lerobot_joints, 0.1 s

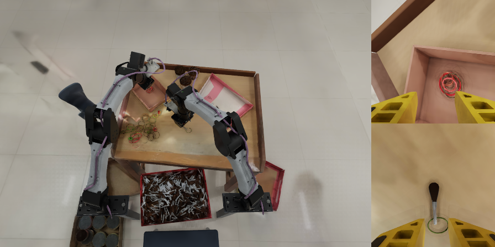R joints 36 133 114 -68 0 -10, 373 -36 48, 4 4 -100, 73 -69 0, 21. L joints -15 140 129 -43 0 30, 592 146 107, 57 -16 -81, -62 -73 -29, 35. Camera -107 -20 970, 46 -3 -89, -2 -100 2
{"right_j1.pos": 36.2, "right_j2.pos": 132.6, "right_j3.pos": 113.6, "right_j4.pos": -67.8, "right_j5.pos": -0.2, "right_j6.pos": -10.4, "right_grip.pos": 22, "left_j1.pos": -15.4, "left_j2.pos": 139.7, "left_j3.pos": 129.2, "left_j4.pos": -43.1, "left_j5.pos": 0.1, "left_j6.pos": 30.0, "left_grip.pos": 37}

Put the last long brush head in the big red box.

{"right_j1.pos": 36.4, "right_j2.pos": 136.4, "right_j3.pos": 113.9, "right_j4.pos": -67.2, "right_j5.pos": 0.0, "right_j6.pos": -10.7, "right_grip.pos": 22, "left_j1.pos": -15.4, "left_j2.pos": 139.7, "left_j3.pos": 129.2, "left_j4.pos": -43.1, "left_j5.pos": 0.1, "left_j6.pos": 30.0, "left_grip.pos": 37}
